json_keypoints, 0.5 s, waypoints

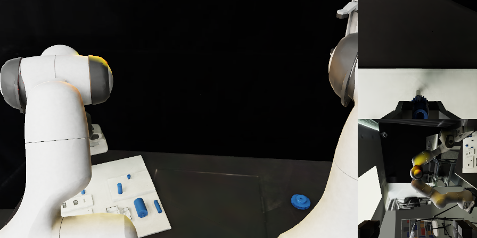R 401 -310 615, -40 91 -10, 4 -10 -99, 78. L 575 423 59, 1 -1 -100, 37 -93 1, 14. Camera -387 31 880, 84 3 -54, 4 -100 0
{"right": {"points": [449.6, -419.4, 627.8, 399.3, -305.5, 663.9, 403.3, -315.0, 566.5]}, "left": {"points": [573.8, 424.1, 179.3, 581.6, 407.5, 59.5, 568.9, 438.8, 59.1]}}

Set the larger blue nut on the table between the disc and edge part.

{"right": {"points": [449.6, -419.5, 627.9, 399.4, -305.5, 664.0, 403.4, -315.1, 566.6]}, "left": {"points": [571.1, 412.0, 186.2, 575.6, 400.4, 66.2, 566.2, 423.8, 66.2]}}
